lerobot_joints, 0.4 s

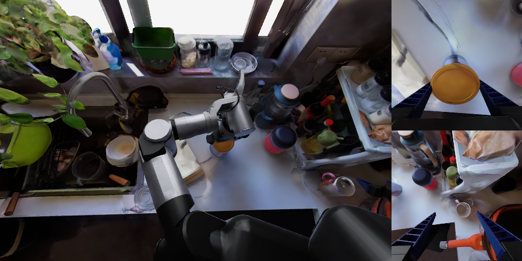R joints 45 -96 -70 -136 -96 64 -62, 343 -318 291, 54 15 -83, 25 -97 -1, 103. L joints -64 56 -52 -101 74 92 5, 381 187 96, 6 3 -100, 47 -88 0, 103. Camera 71 251 909, 36 8 -93, 32 -95 4
{"right_j1.pos": 45.4, "right_j2.pos": -95.8, "right_j3.pos": -69.6, "right_j4.pos": -135.8, "right_j5.pos": -96.4, "right_j6.pos": 64.4, "right_j7.pos": -62.3, "right_grip.pos": 100, "left_j1.pos": -63.6, "left_j2.pos": 56.0, "left_j3.pos": -52.0, "left_j4.pos": -101.3, "left_j5.pos": 73.8, "left_j6.pos": 92.4, "left_j7.pos": 4.7, "left_grip.pos": 99}

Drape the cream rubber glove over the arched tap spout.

{"right_j1.pos": 45.4, "right_j2.pos": -95.8, "right_j3.pos": -69.6, "right_j4.pos": -135.8, "right_j5.pos": -96.4, "right_j6.pos": 64.4, "right_j7.pos": -62.3, "right_grip.pos": 100, "left_j1.pos": -68.9, "left_j2.pos": 64.9, "left_j3.pos": -48.3, "left_j4.pos": -107.2, "left_j5.pos": 84.8, "left_j6.pos": 96.5, "left_j7.pos": 3.3, "left_grip.pos": 93}
